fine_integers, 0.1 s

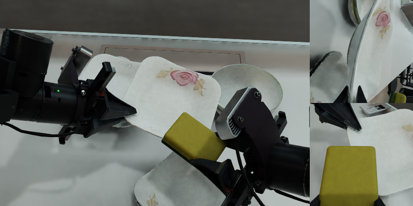R 267 -80 197, 46 78 -42, 86 -50 2, 47. L 338 46 185, 38 -77 -52, 9 -53 85, 9. Camera -25 -28 609, 67 5 -74, 8 -100 0
26681,-8032,19654,-19765,-11499,-12709,4687,33821,4639,18505,21115,3232,3704,878

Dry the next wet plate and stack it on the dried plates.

26242,-10800,19060,-20485,-11624,-11010,238,32303,3835,16783,21154,2184,2338,0
